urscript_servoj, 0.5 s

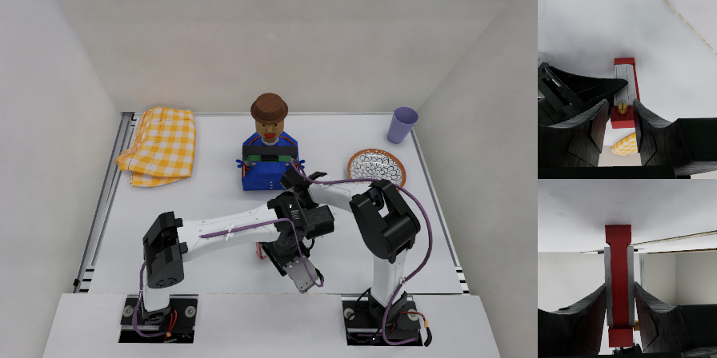R joints 36 110 67 -47 -44 90, 182 8 69, -43 57 -70, -80 -60 1, 32. L joints -71 111 99 -80 0 73, 145 -15 128, -2 3 -100, -59 80 4, 33. Camera -139 -17 935, 53 2 -85, 1 -100 -2
servoj([0.6324, 1.9259, 1.1776, -0.8240, -0.7747, 1.5639]) # right
rq_move(171) # right
servoj([-1.2436, 1.9350, 1.7314, -1.3955, 0.0076, 1.2660]) # left
rq_move(167) # left

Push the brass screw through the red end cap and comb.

rq_move(200) # right
servoj([-1.2460, 1.9372, 1.7226, -1.3962, 0.0083, 1.2649]) # left
rq_move(177) # left
